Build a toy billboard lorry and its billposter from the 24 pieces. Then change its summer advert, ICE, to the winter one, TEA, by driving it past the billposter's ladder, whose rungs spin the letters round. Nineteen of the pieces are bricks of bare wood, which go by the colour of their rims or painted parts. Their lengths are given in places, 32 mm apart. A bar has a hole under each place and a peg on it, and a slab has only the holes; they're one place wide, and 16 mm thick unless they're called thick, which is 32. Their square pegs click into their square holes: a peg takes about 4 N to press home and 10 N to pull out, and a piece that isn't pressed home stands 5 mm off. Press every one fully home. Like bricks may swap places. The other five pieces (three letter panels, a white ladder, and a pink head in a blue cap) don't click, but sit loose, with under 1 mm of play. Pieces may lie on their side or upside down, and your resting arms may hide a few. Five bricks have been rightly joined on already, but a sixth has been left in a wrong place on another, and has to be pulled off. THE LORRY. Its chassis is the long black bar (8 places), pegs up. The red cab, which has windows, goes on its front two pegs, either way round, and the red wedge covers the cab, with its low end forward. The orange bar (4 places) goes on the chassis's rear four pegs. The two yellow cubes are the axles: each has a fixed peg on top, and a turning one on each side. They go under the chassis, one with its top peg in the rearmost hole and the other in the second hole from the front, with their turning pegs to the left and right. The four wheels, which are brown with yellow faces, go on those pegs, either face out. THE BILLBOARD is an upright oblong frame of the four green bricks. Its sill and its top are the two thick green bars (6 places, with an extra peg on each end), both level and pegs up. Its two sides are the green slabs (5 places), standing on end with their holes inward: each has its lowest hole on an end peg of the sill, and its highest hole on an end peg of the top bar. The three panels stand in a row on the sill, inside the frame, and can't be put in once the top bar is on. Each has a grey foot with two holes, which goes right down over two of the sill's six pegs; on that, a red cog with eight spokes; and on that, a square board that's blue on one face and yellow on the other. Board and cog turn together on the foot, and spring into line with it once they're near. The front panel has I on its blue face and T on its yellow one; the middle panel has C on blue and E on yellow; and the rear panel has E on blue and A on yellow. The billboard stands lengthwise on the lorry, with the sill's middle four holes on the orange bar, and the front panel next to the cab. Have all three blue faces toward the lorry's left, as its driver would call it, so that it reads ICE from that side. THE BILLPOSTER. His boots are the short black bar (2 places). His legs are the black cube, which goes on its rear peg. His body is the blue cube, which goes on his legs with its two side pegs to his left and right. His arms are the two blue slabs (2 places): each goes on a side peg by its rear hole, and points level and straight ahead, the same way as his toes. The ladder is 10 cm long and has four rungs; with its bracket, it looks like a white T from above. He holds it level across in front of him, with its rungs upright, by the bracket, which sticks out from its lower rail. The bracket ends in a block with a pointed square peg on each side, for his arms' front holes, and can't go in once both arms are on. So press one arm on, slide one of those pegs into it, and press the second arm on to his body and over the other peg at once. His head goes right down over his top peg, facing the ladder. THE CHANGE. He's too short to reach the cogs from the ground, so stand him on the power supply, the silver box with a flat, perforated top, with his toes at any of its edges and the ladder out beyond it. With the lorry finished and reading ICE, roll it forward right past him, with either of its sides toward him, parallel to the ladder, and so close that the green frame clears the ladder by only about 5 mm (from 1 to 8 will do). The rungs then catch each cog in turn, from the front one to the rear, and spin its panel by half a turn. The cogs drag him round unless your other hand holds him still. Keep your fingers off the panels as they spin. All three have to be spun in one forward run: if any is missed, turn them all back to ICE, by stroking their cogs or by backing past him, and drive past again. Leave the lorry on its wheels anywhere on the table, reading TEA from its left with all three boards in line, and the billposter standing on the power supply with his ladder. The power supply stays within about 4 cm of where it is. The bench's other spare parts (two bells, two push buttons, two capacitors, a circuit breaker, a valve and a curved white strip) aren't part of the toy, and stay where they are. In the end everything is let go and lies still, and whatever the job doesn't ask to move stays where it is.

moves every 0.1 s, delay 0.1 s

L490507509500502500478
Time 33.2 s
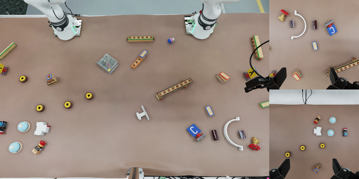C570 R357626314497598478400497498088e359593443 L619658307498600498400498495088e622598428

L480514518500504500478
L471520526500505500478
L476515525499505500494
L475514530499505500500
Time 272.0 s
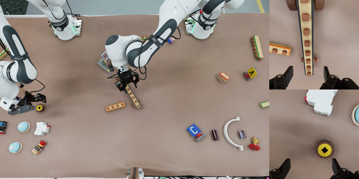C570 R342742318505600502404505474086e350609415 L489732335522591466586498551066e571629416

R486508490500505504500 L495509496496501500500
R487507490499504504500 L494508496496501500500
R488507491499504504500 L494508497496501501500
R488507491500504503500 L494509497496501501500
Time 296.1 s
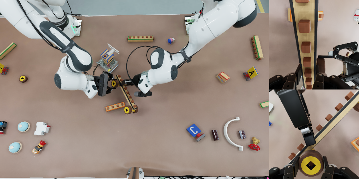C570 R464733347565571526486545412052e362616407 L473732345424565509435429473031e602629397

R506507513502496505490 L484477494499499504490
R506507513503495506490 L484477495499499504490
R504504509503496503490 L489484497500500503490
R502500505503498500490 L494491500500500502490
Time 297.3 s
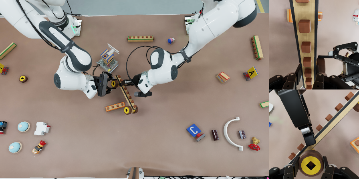C570 R464732347565571525486544411052e362616407 L473731344424565509436428473031e602629397

R496495500 L505507507501501499490
R497496501501499503490 L503504506
R498497502 L501502505
R498498502 L501502505501501500490
R498498502 L501502505
R498498502 L501502505
R498498502 L501502505
R498498502 L501502505
R498497502 L501502505
R498497501 L501501504
R498496500 L501501503
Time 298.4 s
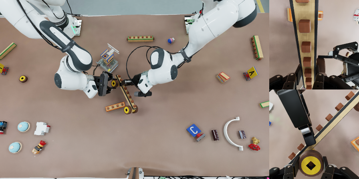C570 R464733348564572526486545412052e362615407 L473732345424565509435429473031e602629397

R499496499 L501501502
R499497498 L502501502
R500498498 L503502501
R500498498 L503502501
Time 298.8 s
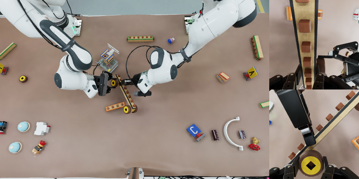C570 R463732348563573527486545412052e362615408 L473731345424564510436428473031e602629397

R500499498 L503503501
R500499498 L502503502
L502503502
R499499498 L502503502
R499499498 L502503501
R499499498 L502503501
R499499498 L502503501
R499499498500500499516 L502503501
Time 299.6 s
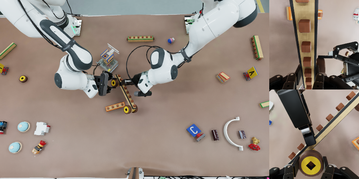C570 R463732348563573527486545412052e362615408 L473731346424564510436428473031e603629397

R499499498500500499516 L502503501
R499499498500500499516 L502503501
R499499498500500499513 L501503501
R492493500 L499497495
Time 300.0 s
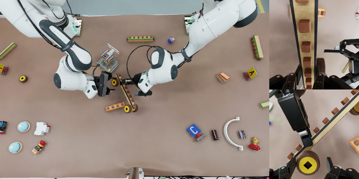C570 R463731346563573526485544411068e362615408 L474733348425565511435429472031e603629397

R485485501 L496493491
R473482501503503502500 L495492491
R463481500505506504500 L495493492
R456490506509512508518 L496494494
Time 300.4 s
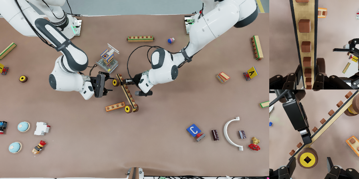C570 R457726343564573526483546413068e360612410 L474733346425565511435429472031e603629397

R453500513511515511518 L496497497
R452507518513518513518 L497499500
R452510521513519513506 L497500502
R452510521513520513500 L499501501
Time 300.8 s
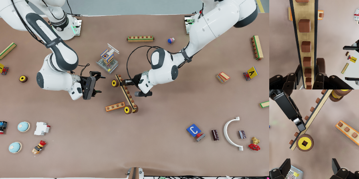C570 R445725343560576525467552421086e359608415 L474732346424564510436429472031e603629397

R451510521513521513500
R451509520513522512500
R452509520513522512500 L501501499
R452508520512522512500 L501501499
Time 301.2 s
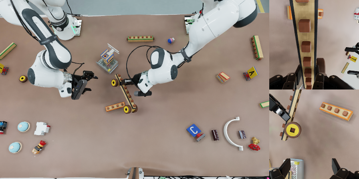C570 R431727345555580523445555438086e358604421 L473731346424564510436429473031e603629397

R453508520512522512500 L501501499
R452508520511522512500
R452509520511522512500
R451510519511522512500
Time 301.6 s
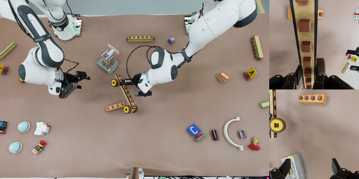C570 R417729347551584520427554460086e358601426 L473732346424565510435429473031e603629397

R450510519511522512500
R450511519510522513500
R450510519510521513500
R450510519509522513500
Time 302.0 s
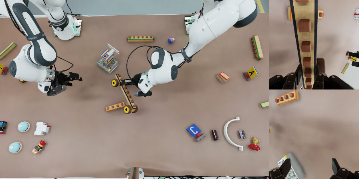C570 R400731350546587518413548488086e357598431 L473732346424565510435429473031e603629397

R451510519509522512500
R451511518508522512500
R450511518508522512500
R450511517507523512500
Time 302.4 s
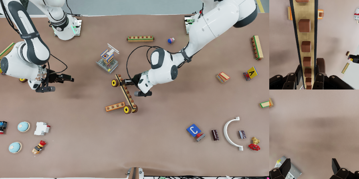C570 R388732352541590517409540511086e356597434 L473732346424565510435429473031e603629397

R451512516506523512500
R451512515505523513500
R452512515505523513500
R452512515505523512500
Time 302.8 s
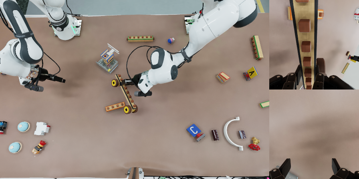C570 R371734355535593514412527539086e355596437 L473732346424565510435429473031e603629397

R452511515505524511500
R452511515504524511500
R452511515504524511500
R452511515503524511500
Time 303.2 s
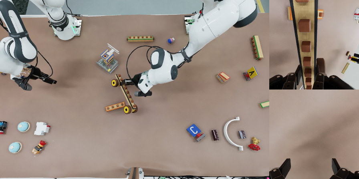C570 R359736357530595512421517559086e353595438 L473732346424565510435429473031e603629397

R453511515503524511500
R453511515503524511500
R454511515503524511500
R454511515502524510500
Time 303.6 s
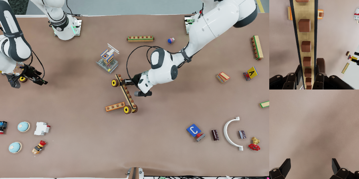C570 R344738359524597509439507579086e352595439 L473732346424565510435429473031e603629397

R454511514502524510500
R454511514501524510500
R455512514501524509500
R456512513501524509500
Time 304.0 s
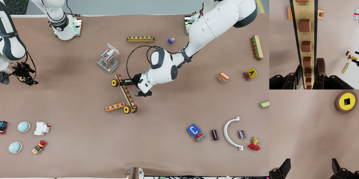C570 R329739361517598507462500592086e349595440 L473732346424565510435429473031e603629397

R456513513501524509500
R455514512500524509500
R455516511500524508500
R458517511500522508500
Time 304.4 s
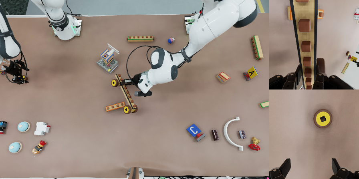C570 R313740364510599503491498600086e347595440 L473732346424565510435429473031e603629397

R463518510500520507500
R470517508500516506500
R481515505500510504500
R485514504500508503500
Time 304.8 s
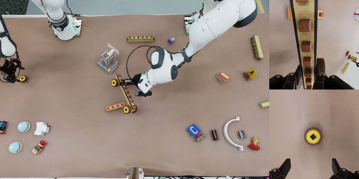C570 R303742367505600502511498599086e345596440 L473732346424565510435429473031e603629397

R486513503499507503500
R486513502499506504500
R486513502500505503500
R488513503500504503500
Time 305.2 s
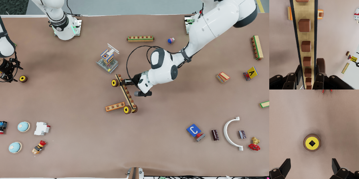C570 R300742367504600500519499598086e344596440 L473732346424565510435429473031e603629397

R489513502500504503500
R488513502500504503500
R488513502500504503500
R491513501500502503500
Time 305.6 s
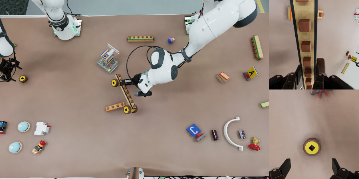C570 R296742368503600500525500597086e343596439 L473732346424565510435429473031e603629397

R494512500
R497512500
R498511500
R498511500
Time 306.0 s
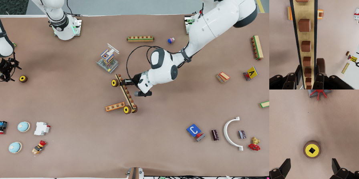C570 R295743368502600499527500596086e343596439 L473732346424565510435429473031e603629397

R499510500
R500508500
R501504500
hold
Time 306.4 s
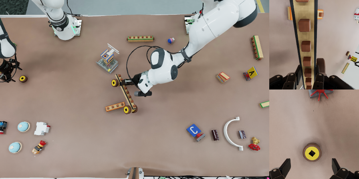C570 R295746368500600500526500597086e342597437 L473732346424565510435429473031e603629397

R501498499
R501497499
R501497500
R500497500
R500497500
R500497500
R500497501
R500498501
R501498501
R501498501
R502499501
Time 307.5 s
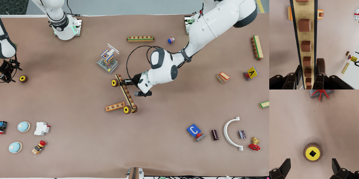C570 R295746367500600500526500597086e342597437 L473732346424565510435429473031e603629397

R502499502
R502500502
R501500502
R501500502
R500511503501496499500
R499519503501494500500
R498526503501491500500
R496525501501493500500
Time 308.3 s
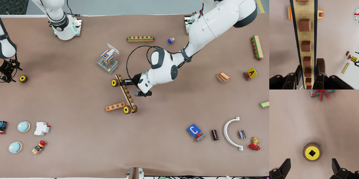C570 R295747368501600500523499597086e341598436 L473732346424565510435429473031e603629397

R495526499500494500500
R495525497499496500500
R494523495499497501500
R495522495
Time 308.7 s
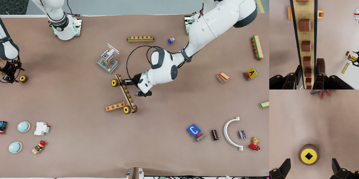C570 R295751369501600501520498598086e340599434 L473732346424565510435429473031e603629397

R495520494
R495520494
R495519494
R495518494
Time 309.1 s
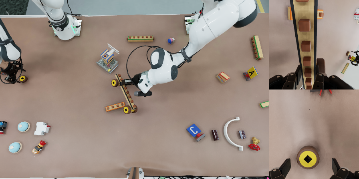C570 R295755370500600502519498598086e339601431 L473732346424565510435429473031e603629397

R495515493
R495513493
R495511493
R494510493
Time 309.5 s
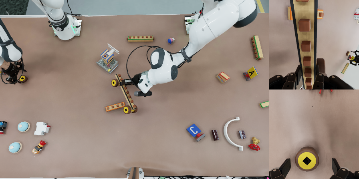C570 R295756370500600502519498598086e338601430 L473732346424565510435429473031e603629397

R494509493
R494509493
R495509494
R496508495
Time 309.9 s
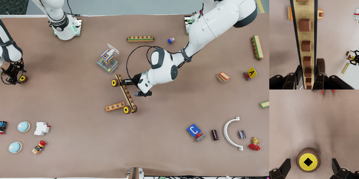C570 R294758369499600501518499598086e338602429 L473732346424565510435429473031e603629397

R498505496
R499501498
hold
R501497500
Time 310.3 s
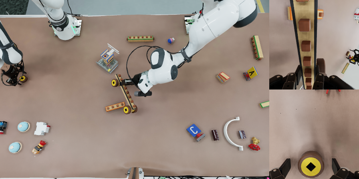C570 R294760368500600501518499598086e337604427 L473732346424565510435429473031e603629397

R502497501
R502497502
R502497502
R502497502
R502497502
R502497502
R502497502
R502497502500499499460
R502498502500499499460
